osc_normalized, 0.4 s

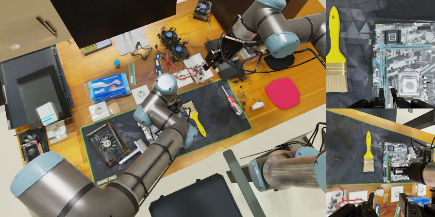R 468 -232 293, -2 48 -88, -5 87 48, 45. L 432 -41 65, 0 -3 -100, -4 100 -3, 14. Camera 126 109 1082, 30 -13 -95, -38 -92 0

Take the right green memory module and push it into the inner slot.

[0.000, 0.000, 0.000, 0.000, 0.000, 0.000, -0.04, 0.112, 0.008, 0.269, 0.000, 0.000, 0.000, 0.46]
